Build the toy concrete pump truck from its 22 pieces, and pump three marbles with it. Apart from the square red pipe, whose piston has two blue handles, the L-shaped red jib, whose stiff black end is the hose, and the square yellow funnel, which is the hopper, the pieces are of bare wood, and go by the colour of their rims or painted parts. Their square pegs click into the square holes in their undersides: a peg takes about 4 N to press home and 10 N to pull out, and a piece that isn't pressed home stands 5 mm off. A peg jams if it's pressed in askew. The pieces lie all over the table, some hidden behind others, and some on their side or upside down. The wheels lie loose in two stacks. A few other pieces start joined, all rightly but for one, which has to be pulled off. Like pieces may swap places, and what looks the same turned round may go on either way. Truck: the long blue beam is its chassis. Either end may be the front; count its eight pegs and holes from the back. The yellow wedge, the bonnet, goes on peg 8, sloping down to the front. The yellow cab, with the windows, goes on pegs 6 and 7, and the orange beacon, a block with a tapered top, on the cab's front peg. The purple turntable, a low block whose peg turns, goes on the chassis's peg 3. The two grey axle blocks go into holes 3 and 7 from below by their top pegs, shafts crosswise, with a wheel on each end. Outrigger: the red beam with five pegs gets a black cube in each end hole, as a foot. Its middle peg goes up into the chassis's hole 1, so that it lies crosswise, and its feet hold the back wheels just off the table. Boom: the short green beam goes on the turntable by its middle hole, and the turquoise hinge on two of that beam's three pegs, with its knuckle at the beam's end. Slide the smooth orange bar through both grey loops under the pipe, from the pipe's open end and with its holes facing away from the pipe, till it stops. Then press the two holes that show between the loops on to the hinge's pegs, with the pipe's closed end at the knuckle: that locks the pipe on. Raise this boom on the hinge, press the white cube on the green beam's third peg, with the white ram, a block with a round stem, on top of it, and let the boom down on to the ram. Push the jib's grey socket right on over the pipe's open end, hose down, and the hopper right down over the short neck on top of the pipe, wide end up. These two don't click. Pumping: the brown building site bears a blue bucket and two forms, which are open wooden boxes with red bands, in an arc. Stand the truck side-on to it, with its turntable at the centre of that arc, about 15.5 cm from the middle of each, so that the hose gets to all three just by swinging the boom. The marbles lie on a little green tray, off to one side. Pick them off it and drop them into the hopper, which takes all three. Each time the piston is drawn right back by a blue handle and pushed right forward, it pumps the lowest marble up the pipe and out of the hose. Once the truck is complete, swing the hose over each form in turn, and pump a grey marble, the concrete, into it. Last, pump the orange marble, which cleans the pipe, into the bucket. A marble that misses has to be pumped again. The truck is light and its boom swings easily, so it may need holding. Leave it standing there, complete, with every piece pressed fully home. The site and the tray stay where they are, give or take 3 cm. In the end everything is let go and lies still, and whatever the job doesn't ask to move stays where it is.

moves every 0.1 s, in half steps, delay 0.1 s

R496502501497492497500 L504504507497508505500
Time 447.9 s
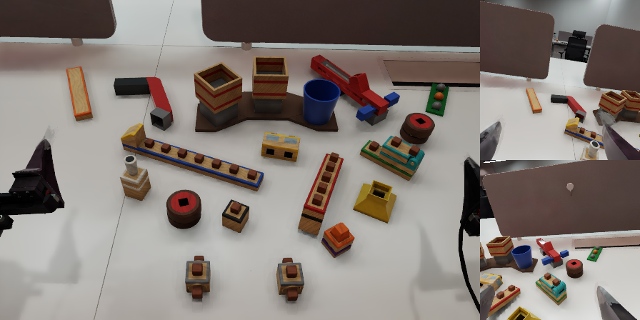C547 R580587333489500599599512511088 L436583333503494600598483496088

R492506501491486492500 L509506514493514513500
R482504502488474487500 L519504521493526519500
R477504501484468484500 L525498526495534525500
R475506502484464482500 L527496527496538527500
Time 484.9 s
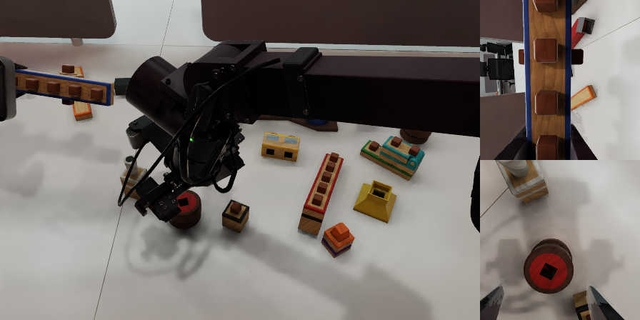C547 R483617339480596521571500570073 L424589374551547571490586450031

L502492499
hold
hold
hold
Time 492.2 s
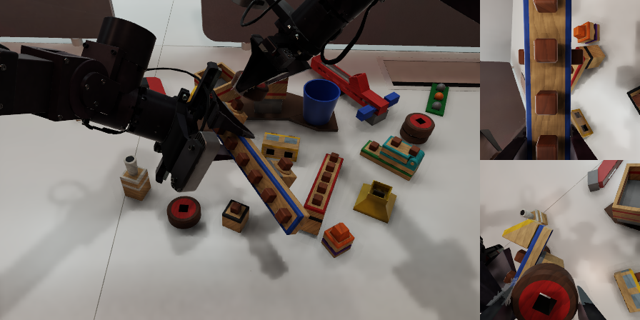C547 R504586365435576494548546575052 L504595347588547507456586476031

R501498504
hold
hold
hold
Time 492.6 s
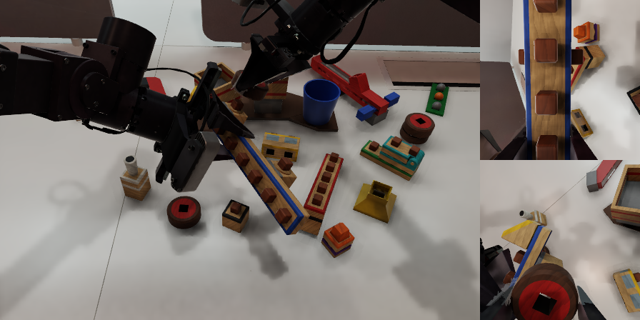C547 R504586365435576495548546575052 L504595347588547507456586476031

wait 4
R499504498
R497506497
R494508494500498500490
R489506493
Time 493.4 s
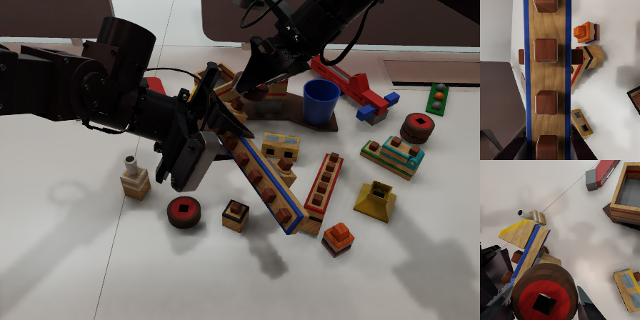C547 R504588365436576495548546575052 L504595347588547507456586476031

R487506493
R487506493502496499490
R492504496
R497502499
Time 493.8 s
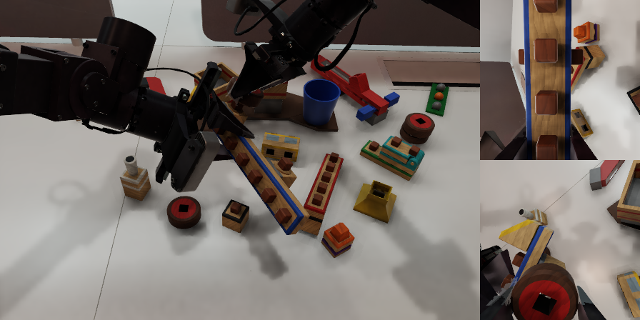C547 R502588364436576494547545576052 L504595347588547507456586476031

hold
hold
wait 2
R497506499
R495510497498500501490
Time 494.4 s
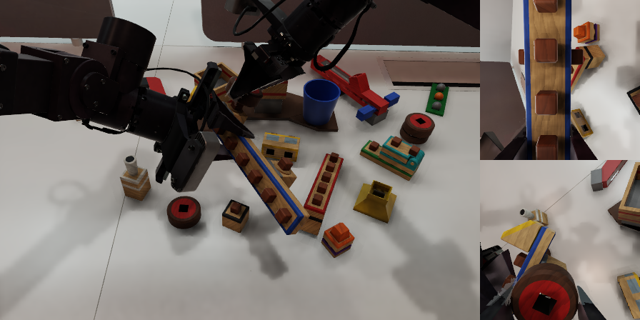C547 R502588364436576494547545576052 L504595347588547507456586476031

R495512497
R495506497
R495502497
R492504496
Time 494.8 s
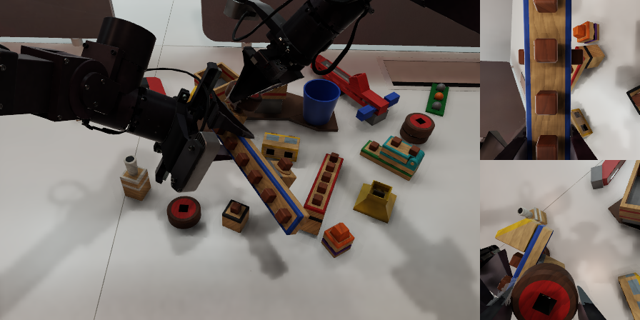C547 R502590364436577494547545576052 L504595347588547507456586475031

R494504495
R494504495 L502496499
R494504495 L502496499
R492506494 L503496501
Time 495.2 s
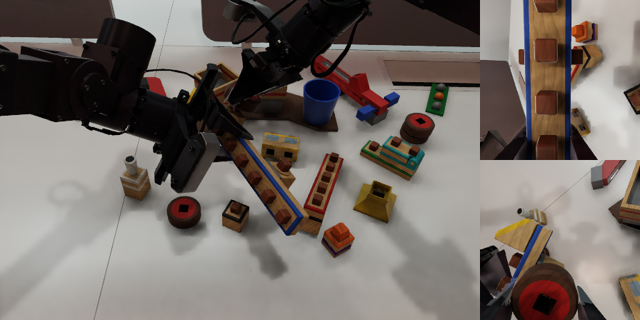C547 R501591364436576494547545576052 L504596347588548507455586474031

R492506494 L503494501
R492508494 L504494501
R491510492 L504494499
R491510492 L504494499
